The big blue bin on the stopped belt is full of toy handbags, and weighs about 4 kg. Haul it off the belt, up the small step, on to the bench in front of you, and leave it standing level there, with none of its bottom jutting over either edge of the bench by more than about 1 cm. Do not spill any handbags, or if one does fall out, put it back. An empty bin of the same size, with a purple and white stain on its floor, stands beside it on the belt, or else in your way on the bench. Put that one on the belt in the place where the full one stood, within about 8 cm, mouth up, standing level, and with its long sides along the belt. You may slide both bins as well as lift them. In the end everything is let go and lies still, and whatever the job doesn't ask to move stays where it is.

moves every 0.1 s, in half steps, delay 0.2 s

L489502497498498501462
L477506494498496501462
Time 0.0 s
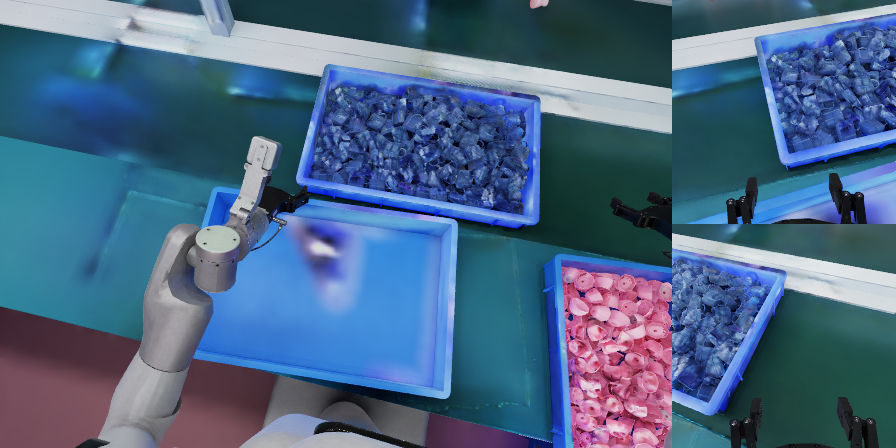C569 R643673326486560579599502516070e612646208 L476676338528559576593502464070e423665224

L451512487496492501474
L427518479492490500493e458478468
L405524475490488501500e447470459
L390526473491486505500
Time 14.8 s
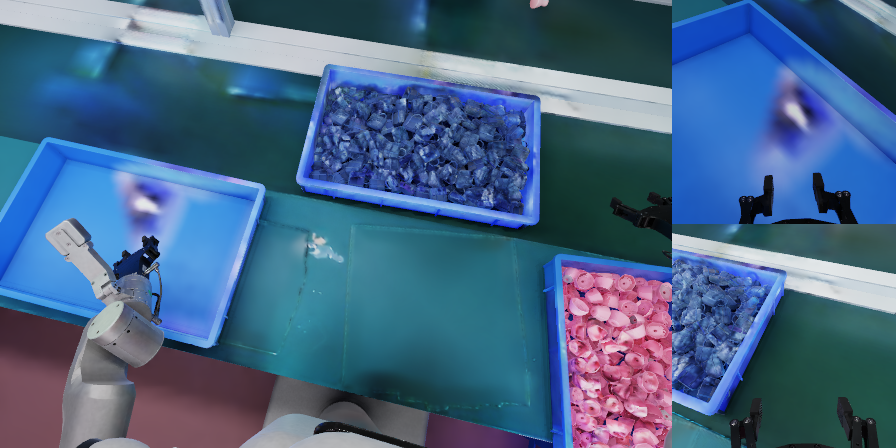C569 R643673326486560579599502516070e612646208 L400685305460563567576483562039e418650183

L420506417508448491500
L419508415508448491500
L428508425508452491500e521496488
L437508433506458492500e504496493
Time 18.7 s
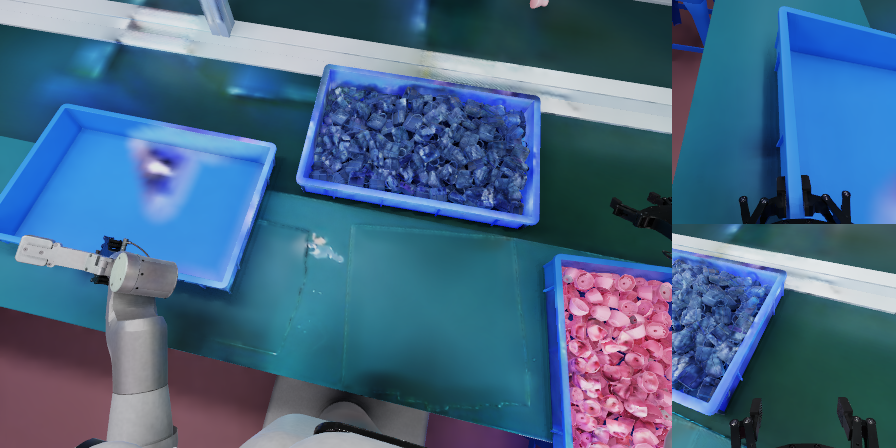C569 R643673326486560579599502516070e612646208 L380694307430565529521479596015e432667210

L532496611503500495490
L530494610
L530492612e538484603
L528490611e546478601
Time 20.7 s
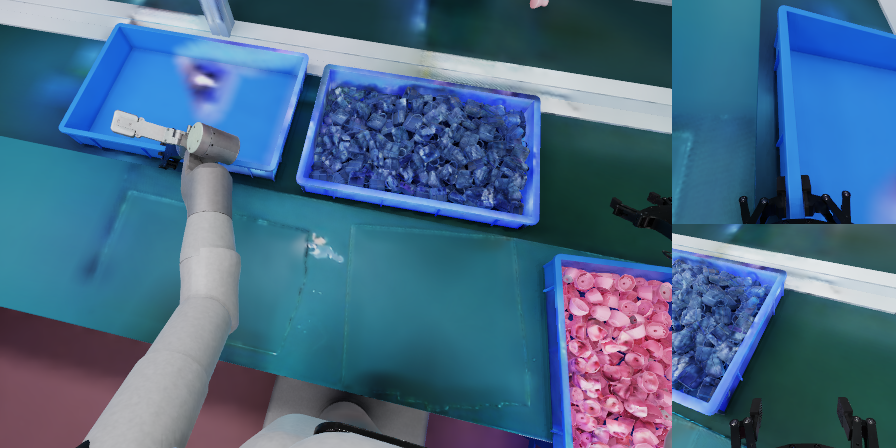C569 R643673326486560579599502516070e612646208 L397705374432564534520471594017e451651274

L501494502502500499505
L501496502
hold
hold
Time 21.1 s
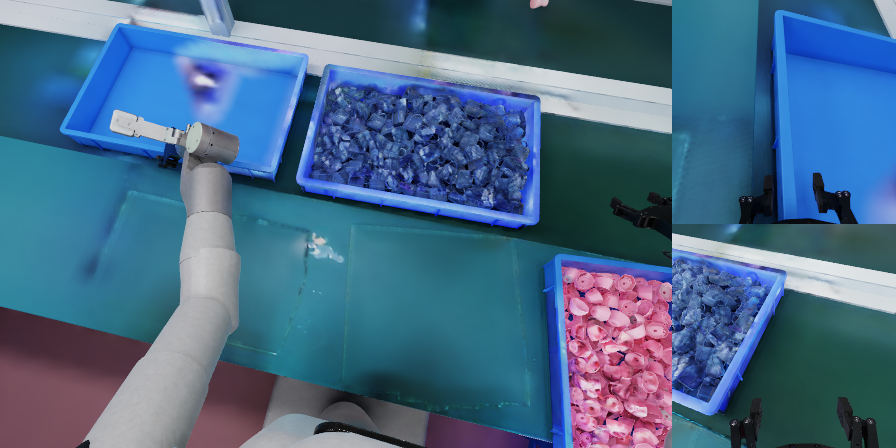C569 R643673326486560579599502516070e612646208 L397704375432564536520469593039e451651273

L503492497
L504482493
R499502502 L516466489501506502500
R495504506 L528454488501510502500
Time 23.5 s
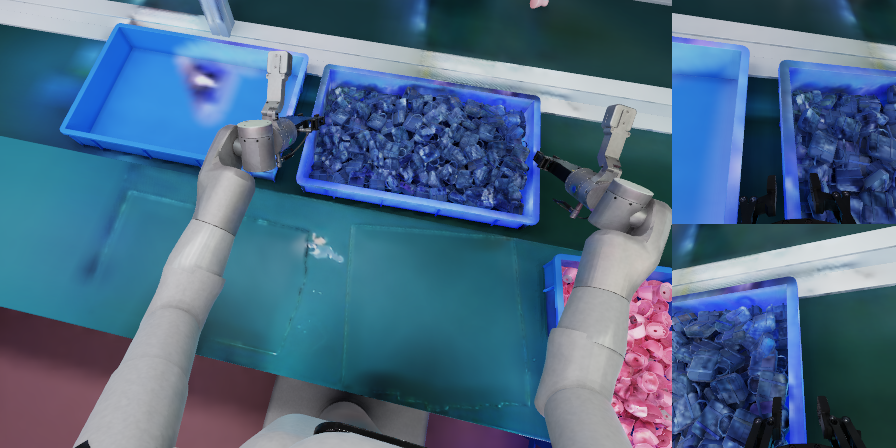C569 R619694362501566575596520481033e585649240 L485694389528566570596479482033e439653269

R500510506 L502510506
R499518513 L503522512
R497534520 L510538514
R495542526 L516546518
R489542520 L514542513
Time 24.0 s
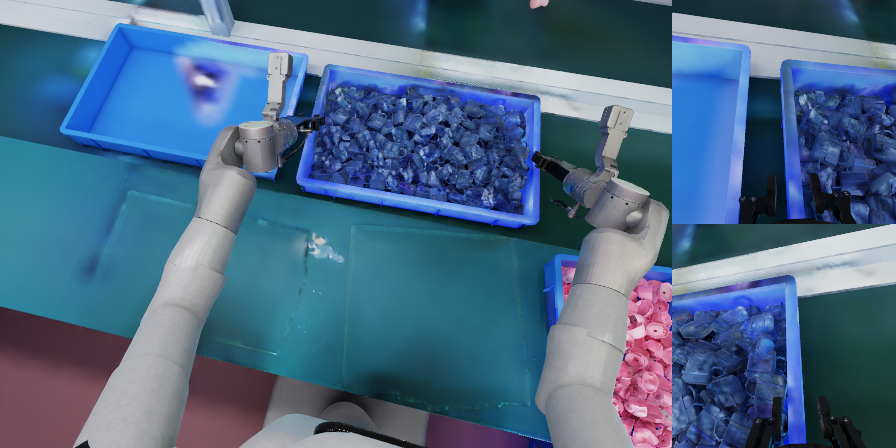C569 R619697363501566575596520480033e585647242 L485697391528565571596479481033e440653270

R489532513 L512534507
R491522507 L509522502
R494514502 L508514498
R496506501500498500467 L504506499501500502468
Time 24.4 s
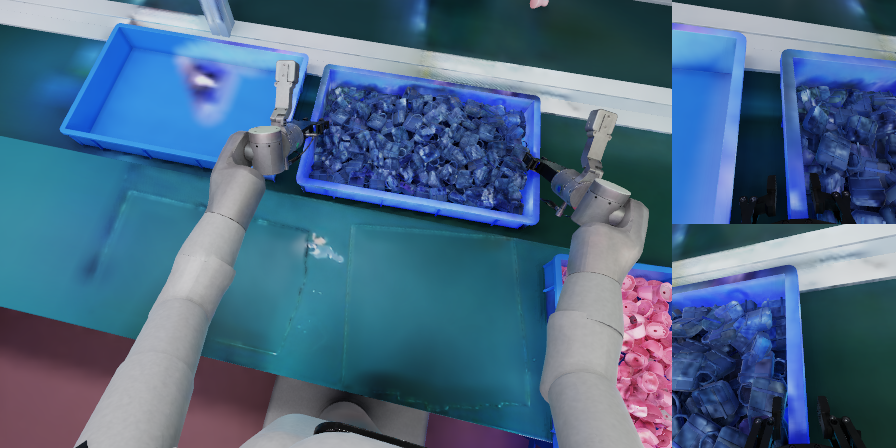C569 R618704367501566575596521480033e585644246 L487705393528565570596479482033e443651273

R496502501500498500467 L504502499501500502468
R501500502502500499479 L502500499500500500481
R502500501502500499484 L500500500500500500484
R502500501500500500484 L500500500500500500484
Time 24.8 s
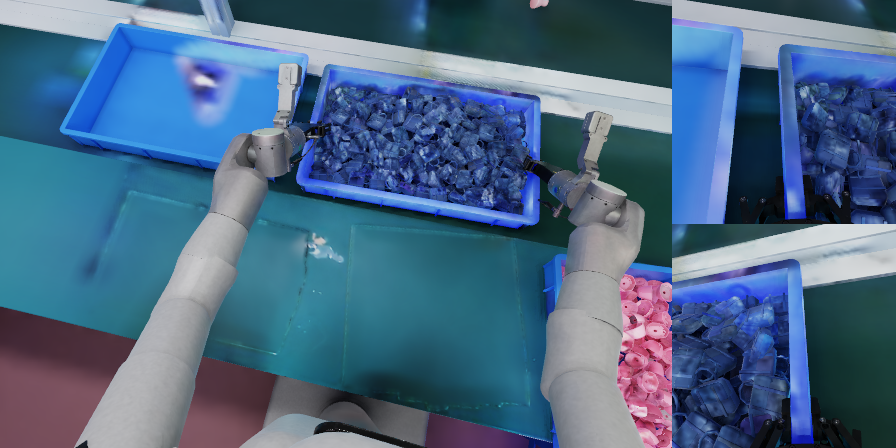C569 R617705367500566575596521481017e585643247 L488706393528566570596479482017e444651273

R502500499500500500484 L500500500500500500484
R503494503 L501496502
R504488505 L501490504
R502484506 L502484506
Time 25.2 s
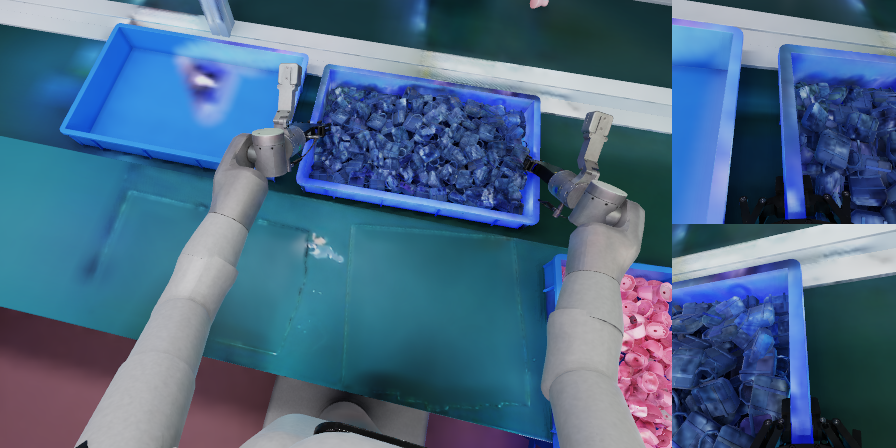C569 R617705367500566575596521481017e585643247 L488706393528566570596479482017e444651273

R502478508 L502480508
R503472512 L503474510
R504466515 L503468512
R504458515506500498490 L504458513
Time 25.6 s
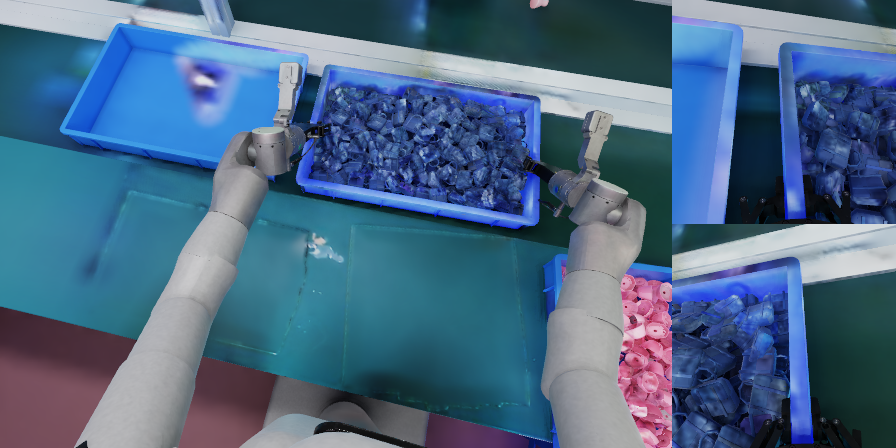C569 R617705366500567574596521481017e585643247 L488706393527567569596480482017e444651273

R505448517508500498490 L504450515
R506436521510500497490 L506436519507500496490
R507424525510500497490 L506426521509500495490
R508420527512500497490 L507420523511500495490
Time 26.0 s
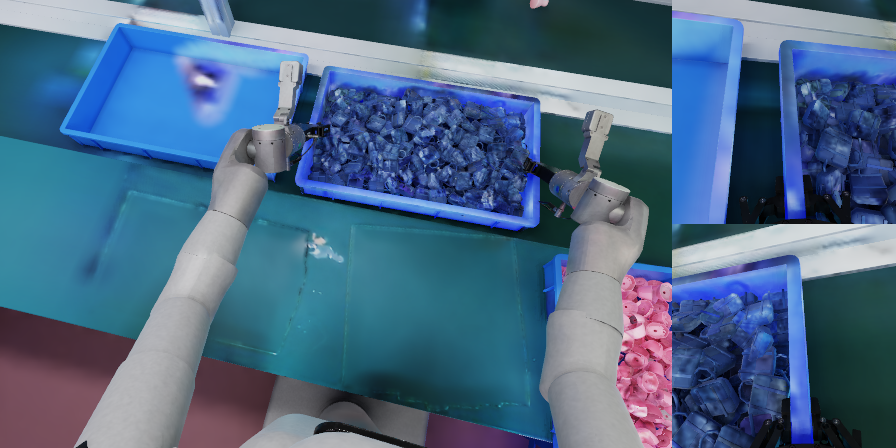C569 R616705365500569572596521480017e585644246 L487705391526569567596481482017e444651273

R508418529513500496490e512496497 L509420524511500495490
R510430526513500496490e512496499 L509436523509500495490
R511442524512500497490 L510448520509500495490
R511450524512500497490 L510454520509500495490
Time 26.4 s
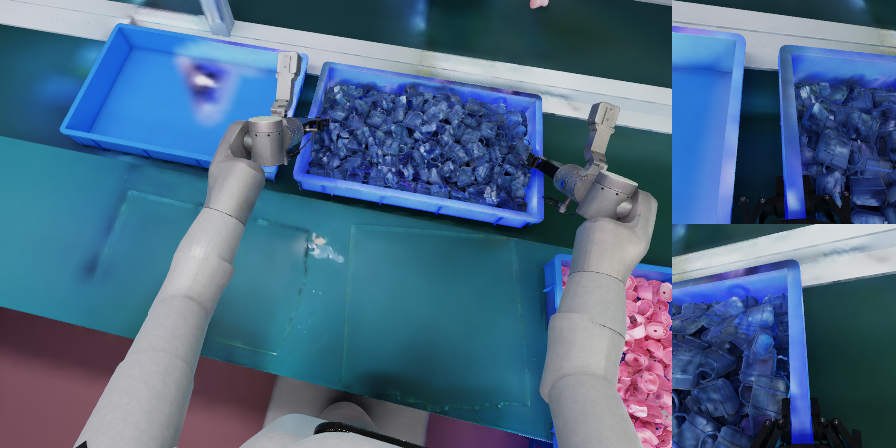C569 R616700365500570572596521480017e585644246 L487700392526569567597481482017e443650273

R511450524512500497490 L510454520511500495490
R510450526512500497490 L510454520511500495490
R510450526512500497490 L510454520511500495490
R509456523510500499490 L507464517507500496490
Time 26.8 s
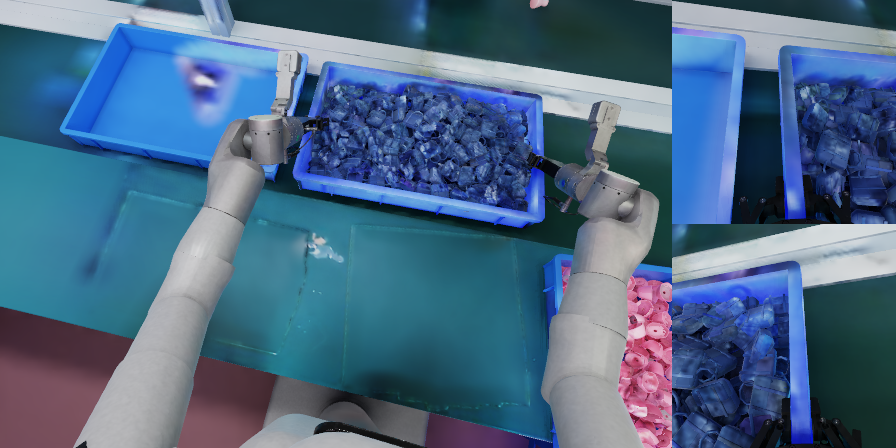C569 R616699365500570572596521480017e585644245 L487698392526569567597481482017e443650274

R504468515508500500490 L505476511
R502484508 L504490505
R501494502
hold
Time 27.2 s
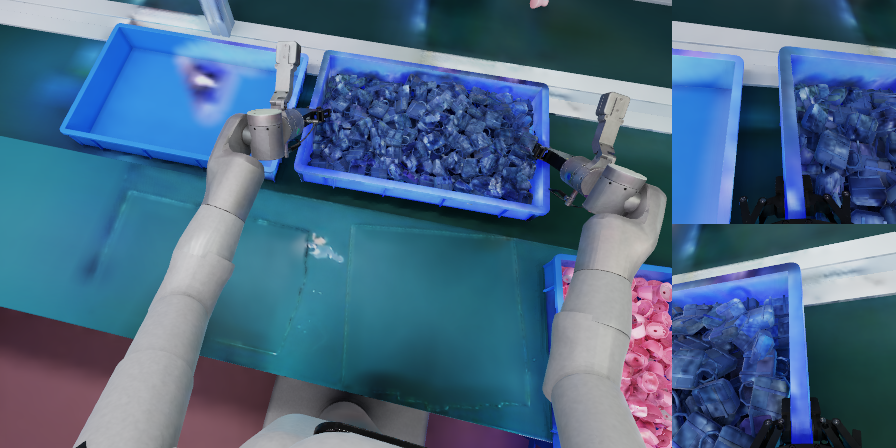C569 R617694367501566575596521481017e586644246 L488694394527566570596480482017e443650274

hold
hold
hold
hold
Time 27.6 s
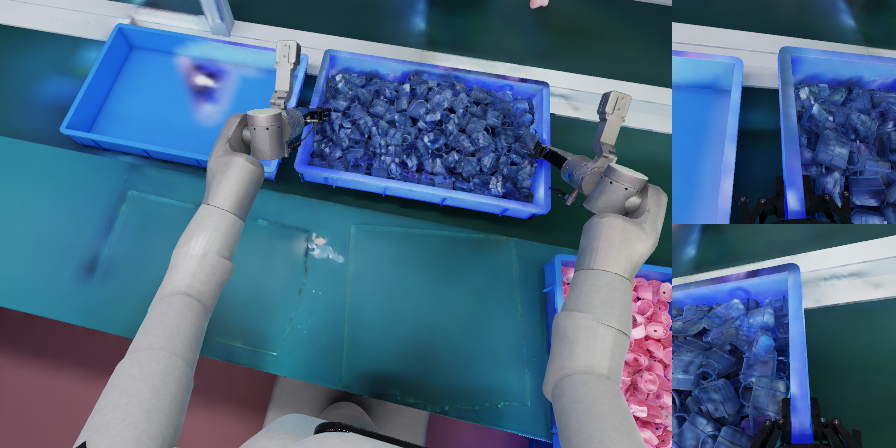C569 R617693368501566575596521481017e586644245 L488693394527566570596480481017e443650274

R498502494 L498500494
R497502488 L497500488
R489504470 L491502469
R485506454 L485504454
R478510438 L478506440
R473512429 L476506430
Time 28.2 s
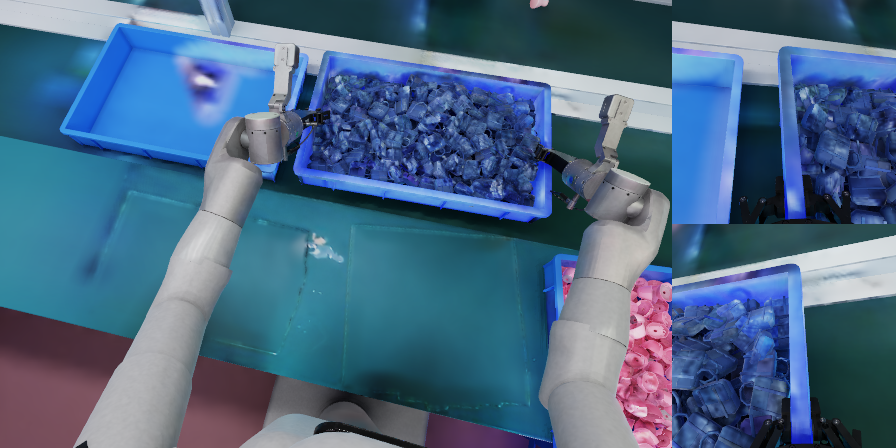C569 R617691364501565576596521481017e585648242 L487692391528566570596480481017e441652271

R479512442 L480506443
R479512442 L480508443
R475508434 L475504436
R474510432 L475504434
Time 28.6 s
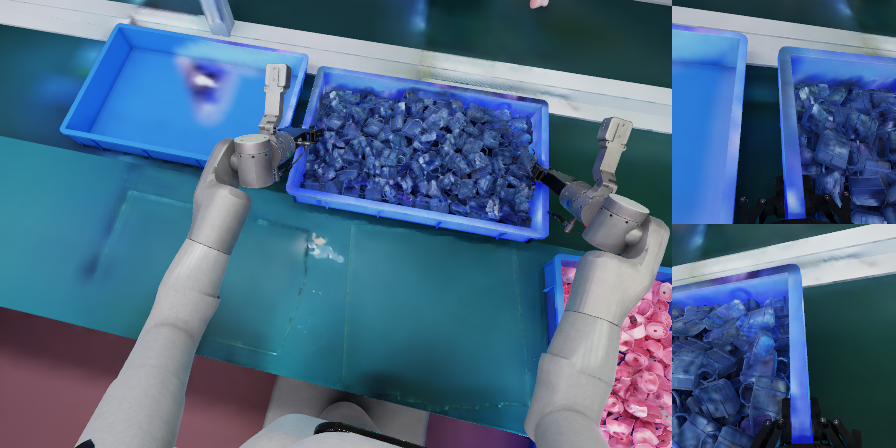C569 R613692353501565576596521481017e582656230 L484693379528566570596479481017e436658261

R474514431 L474508432
R473514427e490524428 L473508429
R472512431e492520429 L472506433e456506442
R473516429 L474508431e454502442
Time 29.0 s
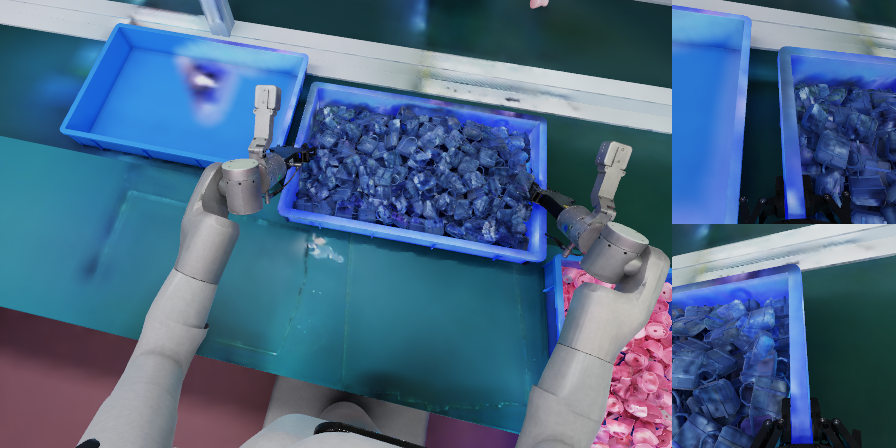C569 R609691340501565576596521481017e578662219 L480692367528566570596479481017e430663250

R474514424 L476508430
R475514426 L476508432
R473516427 L474508431
R470514425 L471508429
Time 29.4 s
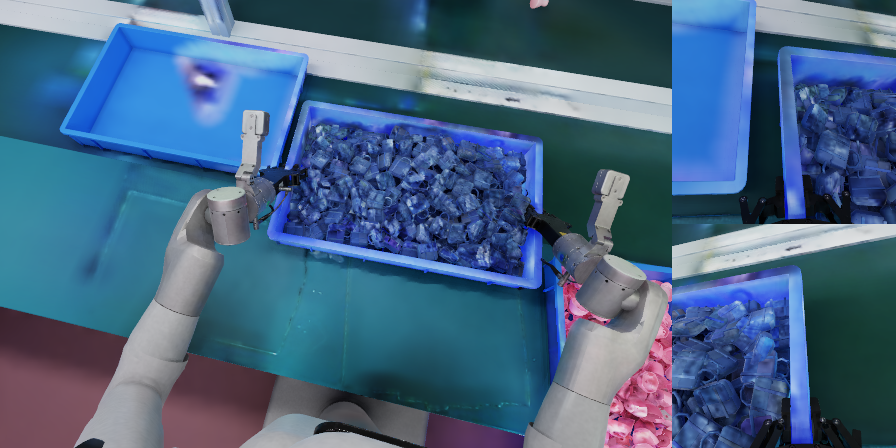C569 R605691327501565576596520481017e576665205 L476693354528566570596479481017e423664238

R473514429496502501490 L474508432e459486437
R473516427e489494424 L474510431498502501490e457480437
R472516423e493490417 L473508429
R475516426 L476510430
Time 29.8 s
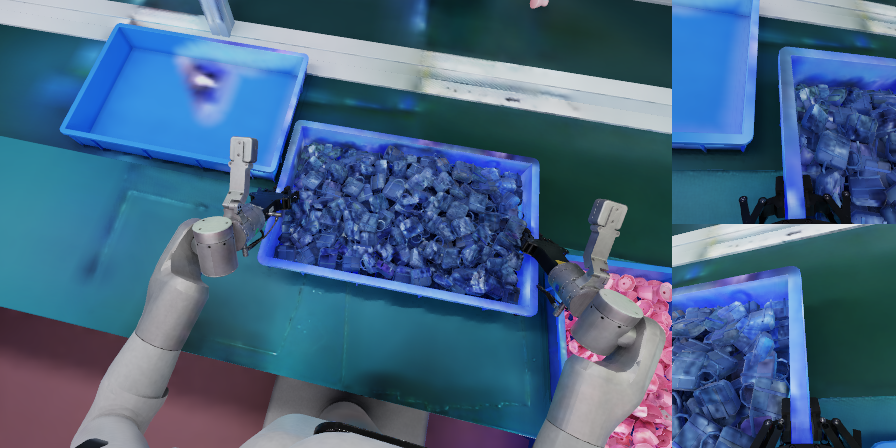C569 R600692314502565576596521480017e571666192 L471693341528565570596479481017e416662226

R477514426 L477510428
R474512424 L475508426
R475514428 L476508430
R475516426e489466420 L475512428
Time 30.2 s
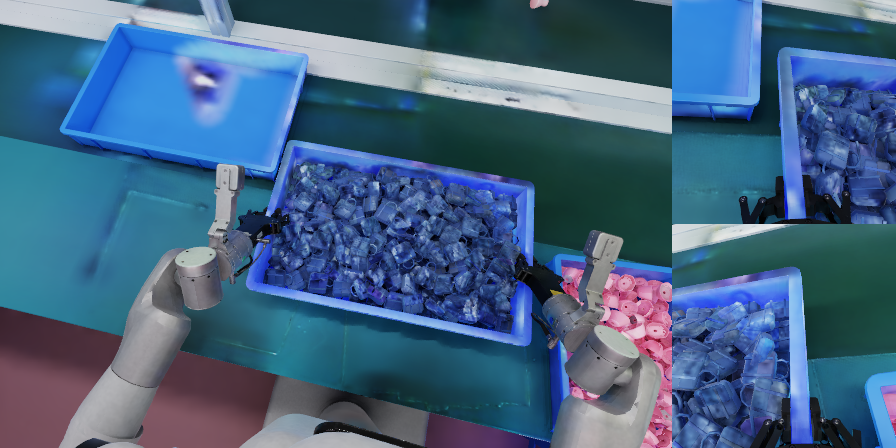C569 R596692300502565576596520480017e569663177 L467694328529565570596479480017e410658213

R473516422e492458415 L475512426
R477518434 L478512438
R477524436 L478516440
R477522434 L478514438
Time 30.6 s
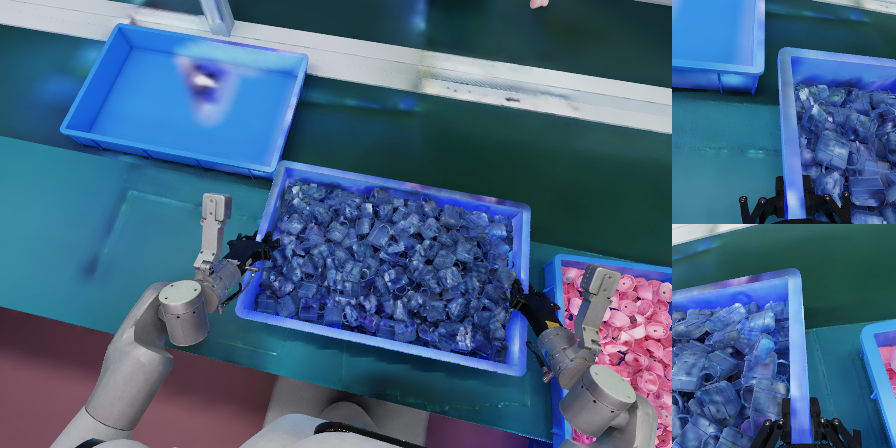C569 R592692289502564577596521480017e566658164 L463695317529565570596478480017e406651202

R481526443 L483520447
R485530454e500466458 L486524458
R490524472e509476473 L491518476
R493522481 L494516485
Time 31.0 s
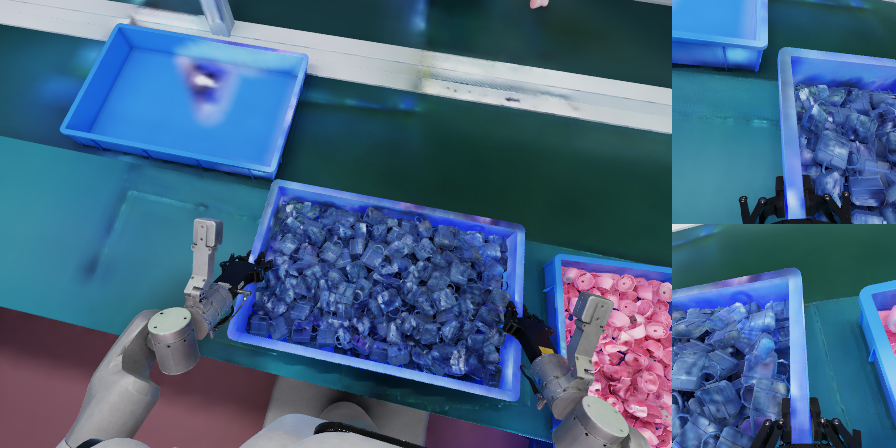C569 R588695278502565576596521480017e563650153 L459698306529565570596479480017e403643192

R495518489 L495514489
R495518489 L495514491
R495516489496500501516 L495514491499500502516
R495516489496500501516 L495514491497500503516
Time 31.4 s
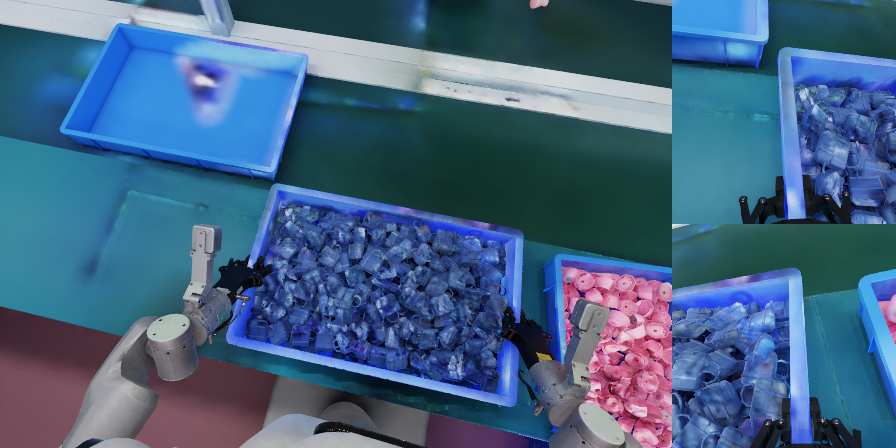C569 R588697276502565576596521480017e564648151 L459698305529565570596479480017e403641190

R494520487494500502513 L496518487494500502513
R497542474488502501500 L490530480491500505500
R498534478490502501500 L491524484493500504500
R498520486494500502500e507496496 L495516489
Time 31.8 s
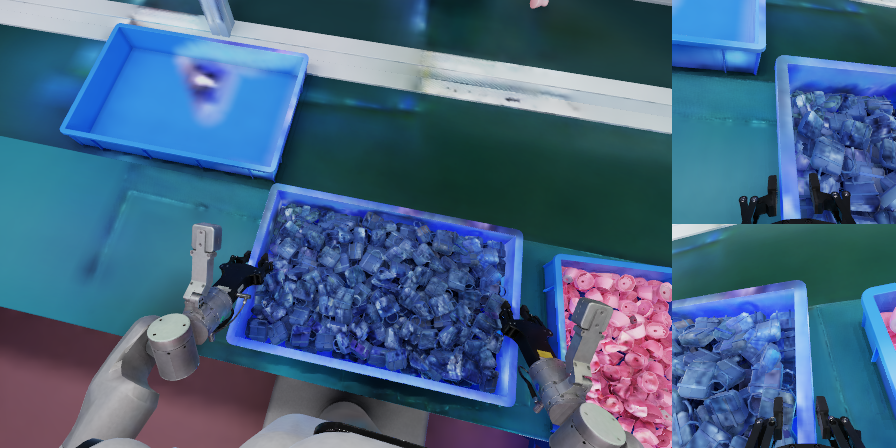C569 R588695278502563578596521481031e564648151 L460697306530564571595479479031e403642190

R500512494e510496497 L496510493
R502502501 L498502501
R504492507 L500494508
R510478520 L500478523
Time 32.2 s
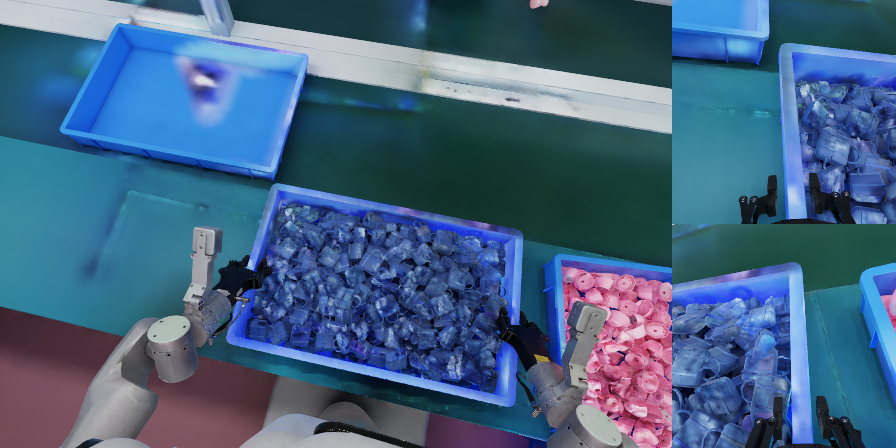C569 R587698276502565576596521480031e565648150 L459700304529566570596480480032e403641190

R515466529 L499464534
R519458536 L499456540
R519456536 L499456540
R515466529 L501466531
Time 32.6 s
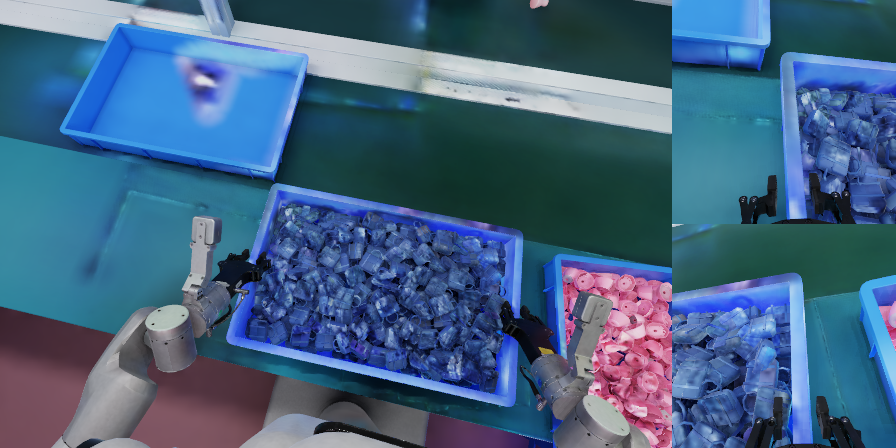C569 R589695279501566575596521480031e566651154 L459696308529567569596479480032e403644193

R510476520 L500474523
R507488510e519502507 L501486510
R506492505e517498501 L500492506
R502496501 L501496502
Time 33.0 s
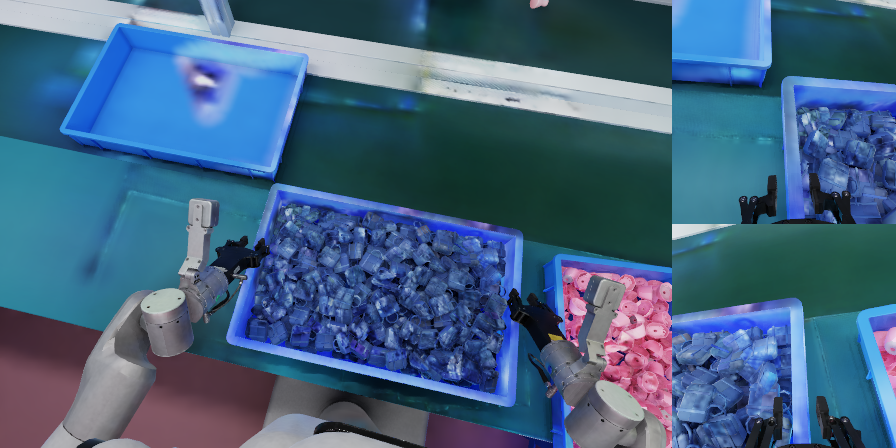C569 R591690283501566575596521480031e568654158 L459691312529566569596479480032e403646197

L501496502
L501496502
L501496502
hold
hold
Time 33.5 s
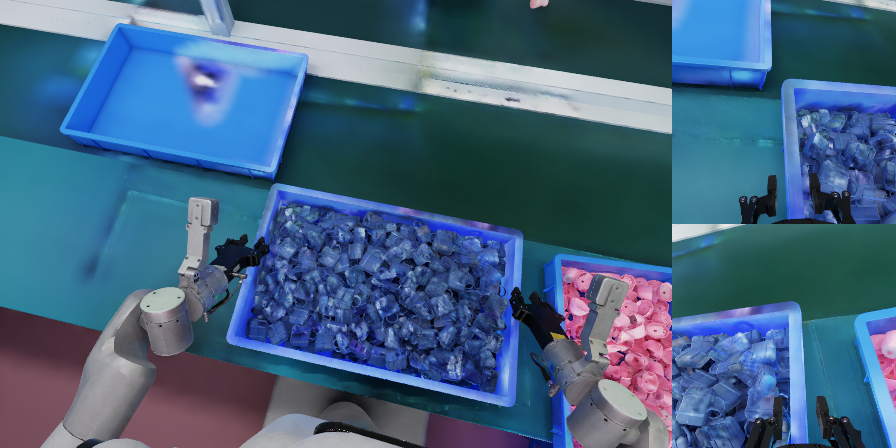C569 R591689284502565576596521480031e570654159 L459691313529566569596480480032e403647197

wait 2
R501496510 L501496510
R502494522 L504492522
R508486550 L508484550
R512480571 L514478571
R512472592502500493500 L516472599504500505500
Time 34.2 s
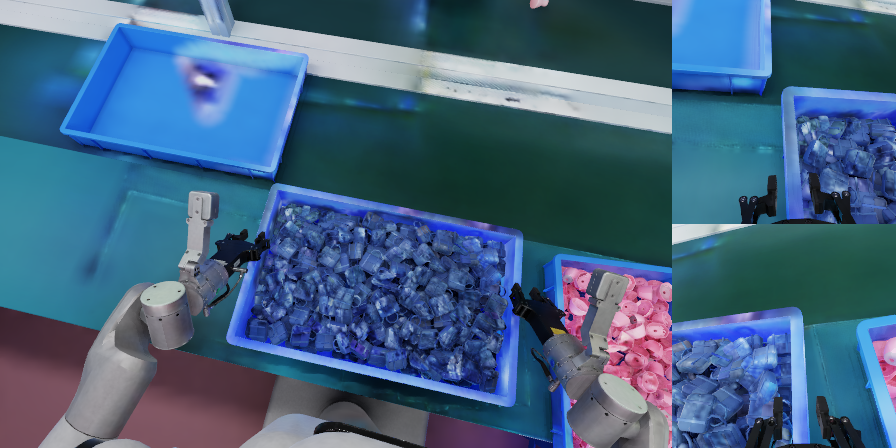C569 R592688287502566575596520480031e571656162 L459689316529566569596480480032e404649202

R511472603501502487500 L518472613507500510500
R503478603499500482500e531524608 L521480625509500516500
R498482602500498479500e533514599 L520490627509500523500
R499490598498498480500 L521502625506502519500e522492633
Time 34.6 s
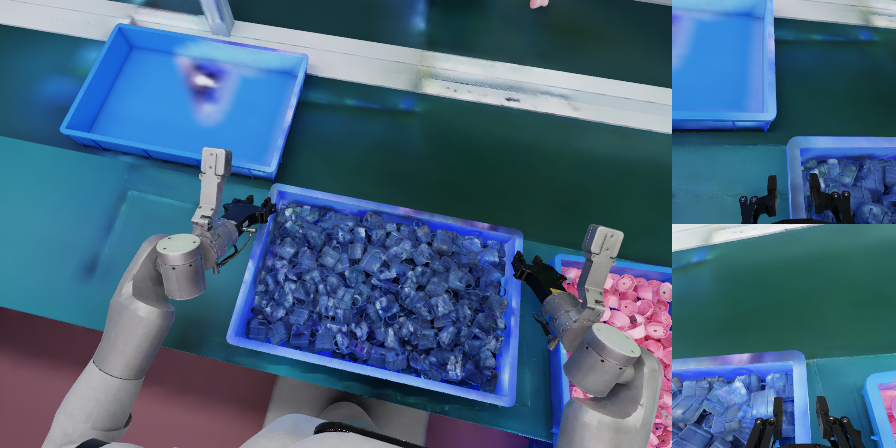C569 R594685303507567574597513478031e574663181 L462685336524566571597486480032e408657222

R500494596496500485500 L523510622502502514500e523480624
R499496596496500493500 L513524619497500511500
R503496597496498499500 L519532615495500506500
R505498588494500500500e521482594 L519532601495500504500
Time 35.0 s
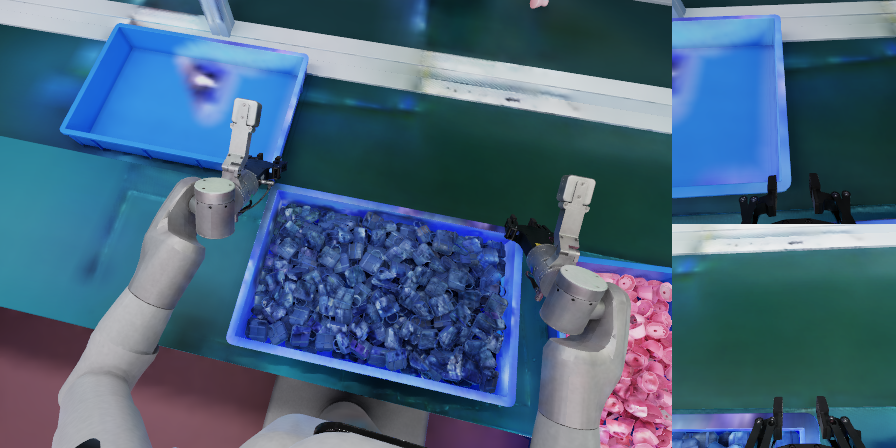C569 R594685322515567572598501479031e578664200 L465687360516567572598499479032e414656246

R504496580494500502500 L517530589494500502500
R505494555 L511520561
R506494536 L507514538
R501498516 L505508517
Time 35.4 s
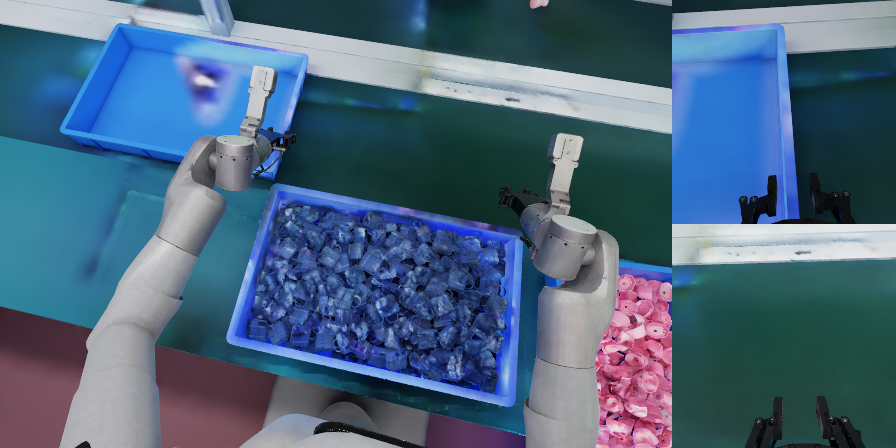C569 R594685337515570569598500479031e581662216 L468693378515570570598500479032e422652262

R500500506 L504506505
L502504499
L502504499
L502504499
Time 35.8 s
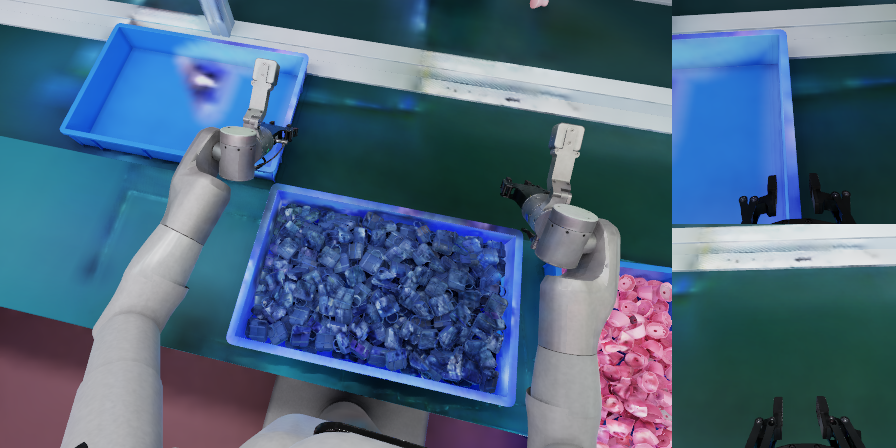C569 R595685341515570569598500479031e582660220 L468694383515570570598500479032e424651266

L502504499
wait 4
L501512504
L503524510
L503538516
L504544522
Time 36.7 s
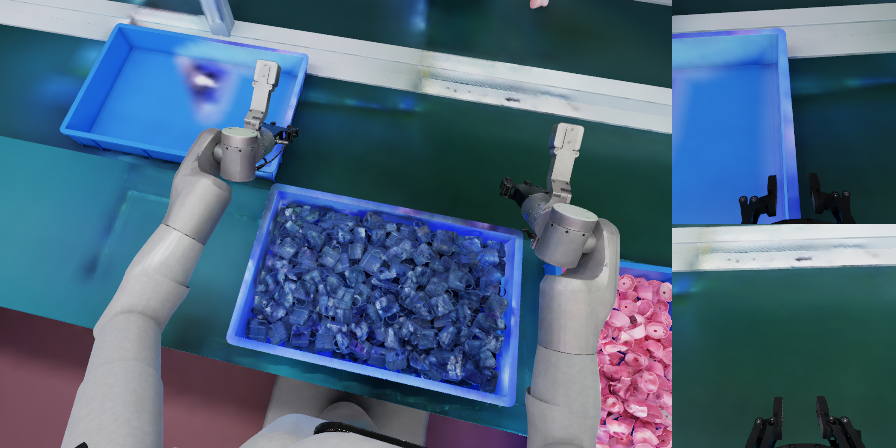C569 R595685341515571569598500479031e582660220 L469696384515570570598500479032e425650267

L503542516
Re518494499 L502534508
Re523494500 L501522502
R508500498 L500516500
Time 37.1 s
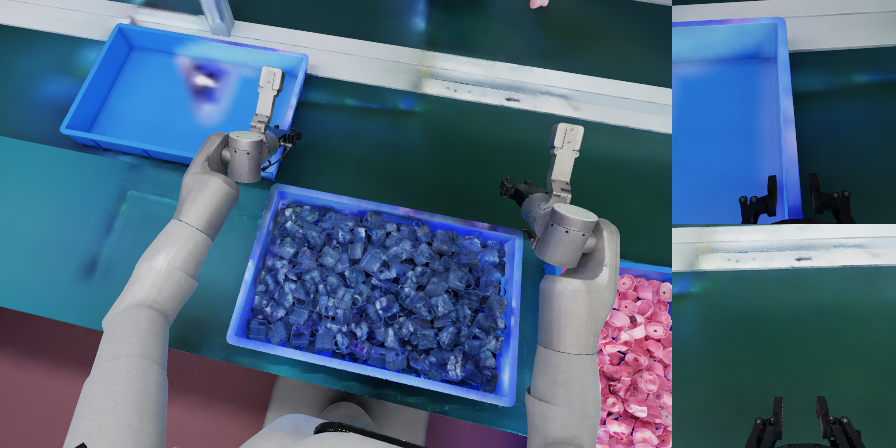C569 R595685341515571569598500479031e582660220 L470703387515570570598500479032e428650269

L500506500498500501469
L500502500498500501469
L501498502500500500481
L500500500500500500487
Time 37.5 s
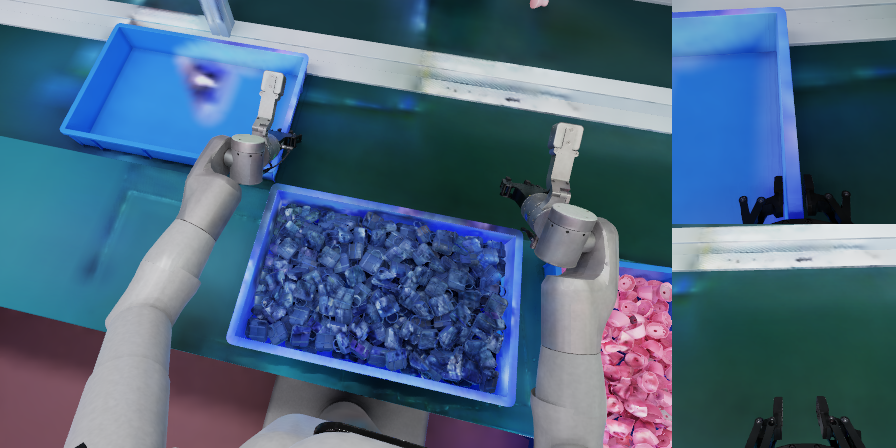C569 R595685341515570569598500479031e584660220 L470707387515571569598500479017e429650269

L500500500500500500487
L500498500500500500487
L502496499
L504492501
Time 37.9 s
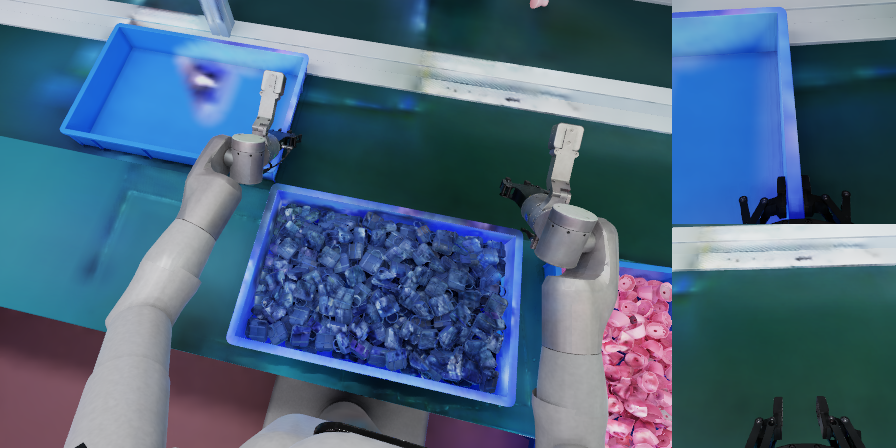C569 R595685341515571569598500479031e584660220 L470707387514571569598501479014e429650270

L514482498
Re519492501 L524474495
Re523492500 L551472489
R506498500 L572476481
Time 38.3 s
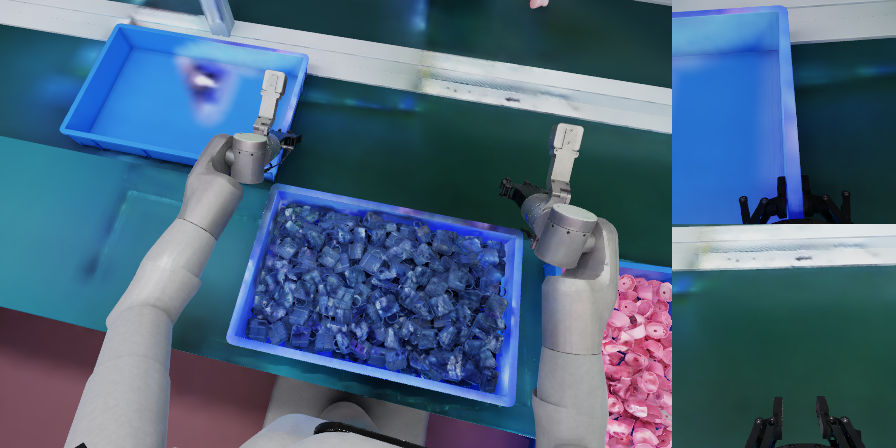C569 R595685341515571569598500479031e584660220 L469706387513572569598502479014e429650270

L595484475501502496490
L604488472501504496490
L612492470500504494490
Re525490501 L615492471501504496490
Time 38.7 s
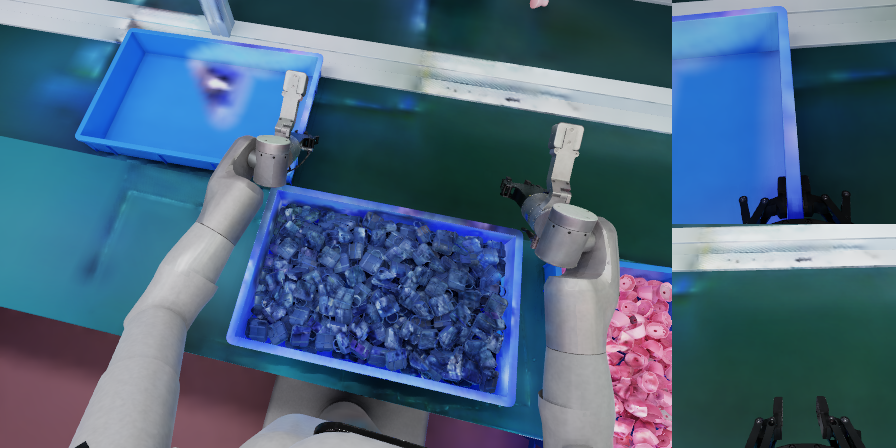C569 R595685341515570570598500479031e587659220 L482703383512571569598503480013e436653269

Re529488500 L619492472
R506500498 L620492476
L621490478
L621490478
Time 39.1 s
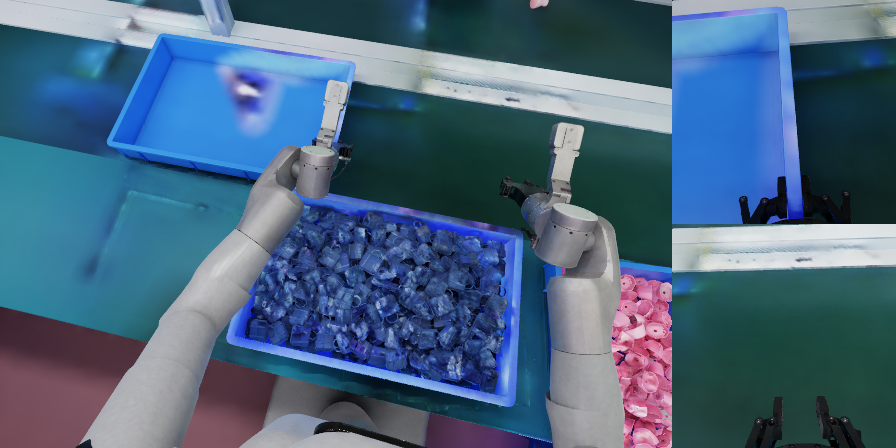C569 R595684341515570570598500479031e590658219 L503703377513572569598502479014e448655268

Re525488501 L617490479
Re529486500 L611492481
R506498500 L601494481
L593494482
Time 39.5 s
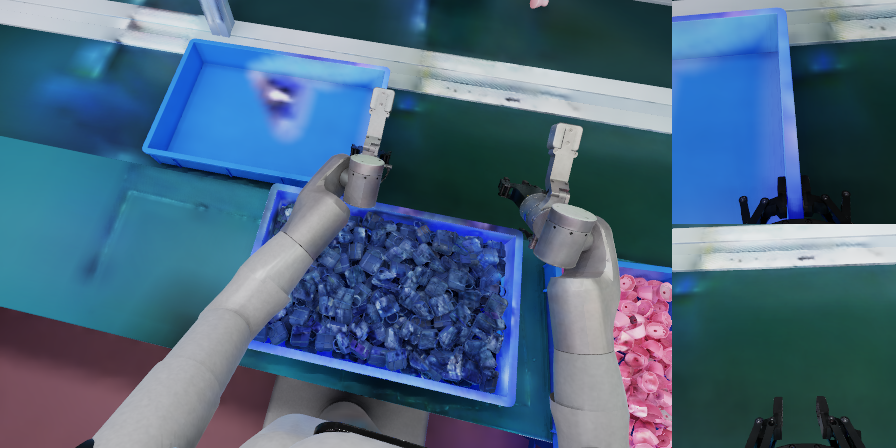C569 R595685341514571569598501479031e591657219 L524703373513571569598502479014e462654269

L573496485
Re525486501 L555498488e527478513
Re530484502 L534500494e509482516
R506500500 L518498499502500499490
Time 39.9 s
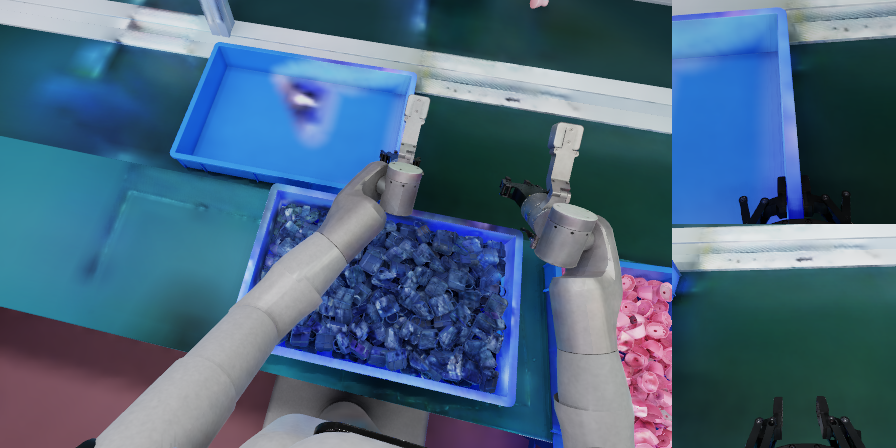C569 R595685341514571570598501479031e593656219 L539704370514571568598501479014e473650269

L507494502502498499519
L507492502501500498519
L504494501501500498516
hold
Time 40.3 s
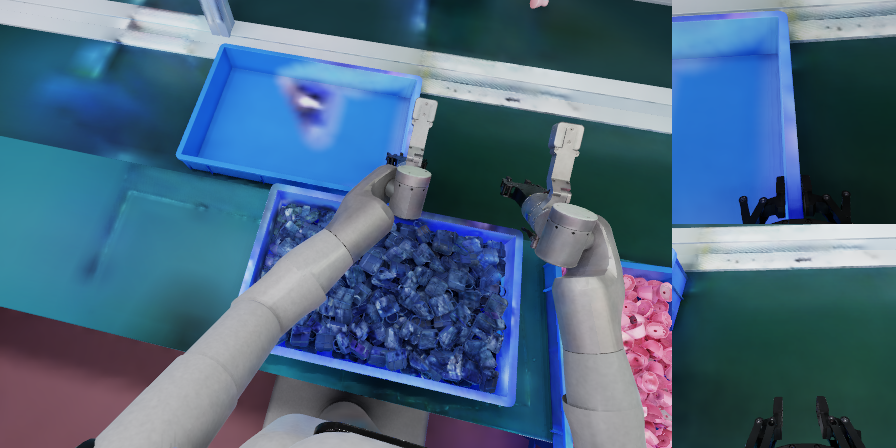C569 R595685341515570569598500479031e596655219 L542704369514571569598501479022e475648271

hold
hold
hold
R494502502 L499492496
